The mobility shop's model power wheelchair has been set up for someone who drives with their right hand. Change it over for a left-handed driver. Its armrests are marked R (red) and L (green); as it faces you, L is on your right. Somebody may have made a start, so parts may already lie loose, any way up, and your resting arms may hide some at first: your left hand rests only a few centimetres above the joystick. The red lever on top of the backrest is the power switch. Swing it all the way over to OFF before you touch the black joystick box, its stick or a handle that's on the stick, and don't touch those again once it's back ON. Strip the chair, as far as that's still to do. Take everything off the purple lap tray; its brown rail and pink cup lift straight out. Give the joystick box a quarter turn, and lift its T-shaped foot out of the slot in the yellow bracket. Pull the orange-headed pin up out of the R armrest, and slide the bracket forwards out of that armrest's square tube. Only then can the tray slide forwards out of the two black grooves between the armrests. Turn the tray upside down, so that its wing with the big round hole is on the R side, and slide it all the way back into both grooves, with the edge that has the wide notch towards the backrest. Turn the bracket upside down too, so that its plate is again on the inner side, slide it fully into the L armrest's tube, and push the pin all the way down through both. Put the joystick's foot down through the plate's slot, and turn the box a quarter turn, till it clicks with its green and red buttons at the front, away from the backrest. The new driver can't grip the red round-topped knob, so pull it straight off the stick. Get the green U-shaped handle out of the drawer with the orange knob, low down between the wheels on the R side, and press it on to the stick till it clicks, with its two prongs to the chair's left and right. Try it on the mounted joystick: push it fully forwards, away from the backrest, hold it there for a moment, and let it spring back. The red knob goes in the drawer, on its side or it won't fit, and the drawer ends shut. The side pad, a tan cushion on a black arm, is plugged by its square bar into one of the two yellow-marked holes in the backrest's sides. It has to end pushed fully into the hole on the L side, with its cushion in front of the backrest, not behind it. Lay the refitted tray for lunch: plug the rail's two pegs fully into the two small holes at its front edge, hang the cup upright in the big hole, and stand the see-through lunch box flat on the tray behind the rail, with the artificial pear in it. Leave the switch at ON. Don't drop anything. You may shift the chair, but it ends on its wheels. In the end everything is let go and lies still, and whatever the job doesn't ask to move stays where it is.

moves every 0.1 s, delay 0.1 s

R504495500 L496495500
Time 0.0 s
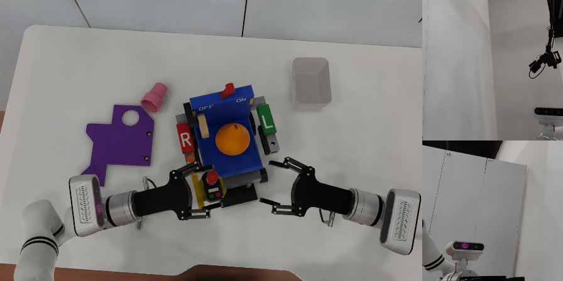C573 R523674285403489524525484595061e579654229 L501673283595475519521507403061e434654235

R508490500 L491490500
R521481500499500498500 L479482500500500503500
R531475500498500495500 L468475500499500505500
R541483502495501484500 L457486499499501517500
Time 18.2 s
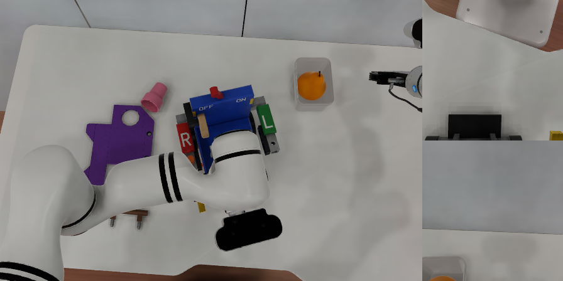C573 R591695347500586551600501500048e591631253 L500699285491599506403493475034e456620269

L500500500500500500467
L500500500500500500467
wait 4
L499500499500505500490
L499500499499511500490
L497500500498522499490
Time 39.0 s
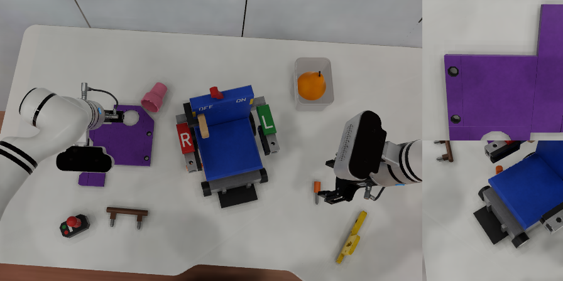C573 R552686290464593510531502595056e611619242 L442717332501594534400500505032e418630257

R496489510505500511500e503510486
R497495504502500505500
hold
hold
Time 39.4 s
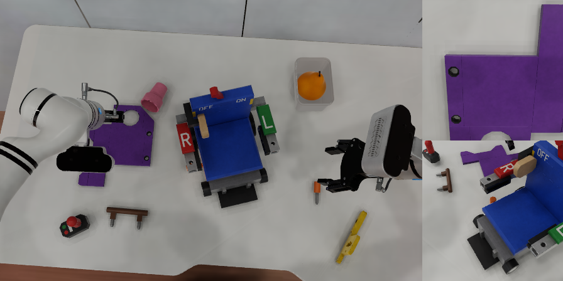C573 R551681294453587515530500595056e613621236 L442717332501594534400500505032e418630257

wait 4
L500502501
L500504502
L500506502
L501506502
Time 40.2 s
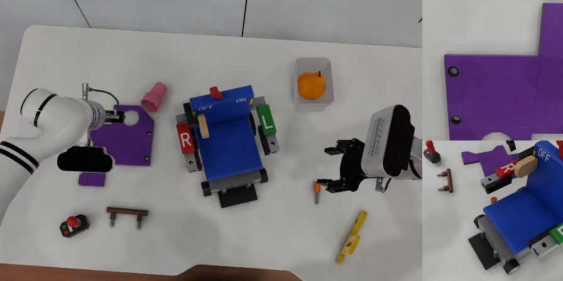C573 R551682294452587515530500596056e613621236 L442718332501594534400500505032e419630257

L500506502
L500505502
L500506502
L501506502
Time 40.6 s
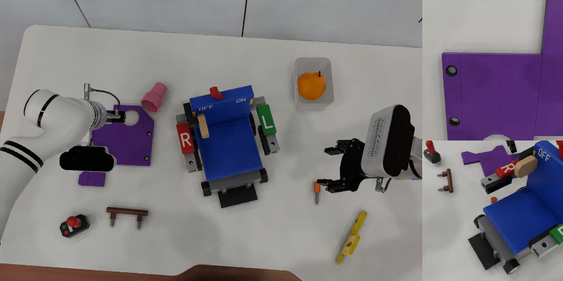C573 R551682294452587515530500596056e613621236 L442720333501594534400500505032e420631258

L501506502
L501506502
L501506502
L500506502
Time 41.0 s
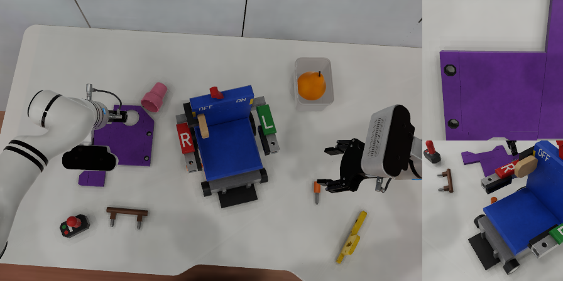C573 R551682294452587515530500596056e613621236 L443722334501594534400500505032e422631258

L501506502
L500506502
L501505502
L501505502
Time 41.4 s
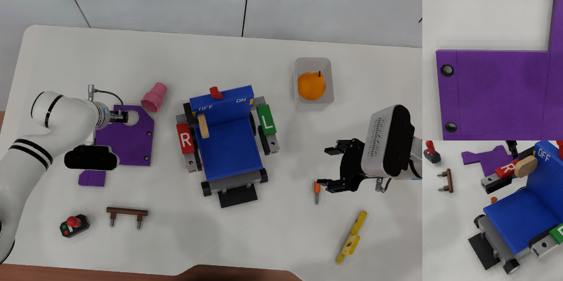C573 R551682294452587515530500596056e613621236 L443725335501594534400499505032e424632259

L501506502
L500506502
L500505502
L501505503
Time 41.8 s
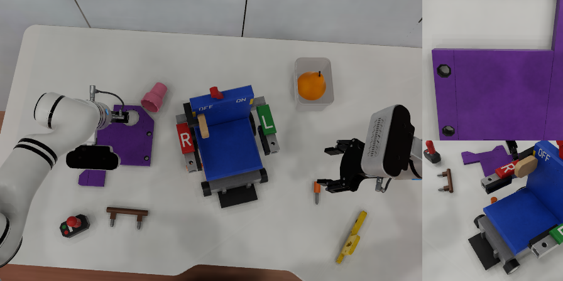C573 R551682294452587515530500596056e613621236 L443727336501594534400499505032e427632260

L501506503
L501505502
L501505500
L501503500500500500468
